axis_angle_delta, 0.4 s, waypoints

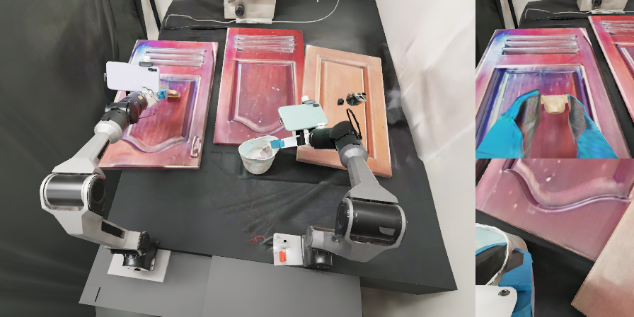R 329 -163 91, 46 42 -79, 34 -90 -28, 7. L 537 240 161, 84 -10 -53, -11 -99 1, 24. Camera -160 -35 883, 48 0 -88, -1 -100 -1

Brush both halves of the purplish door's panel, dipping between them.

right position: 0.0 0.1 0.1; rotation: -0.35 -0.77 0.53 0.5; gripper: 0.5
left position: -2.2 0.1 -0.8; rotation: -0.48 -0.80 -0.36 0.2; gripper: 0.0
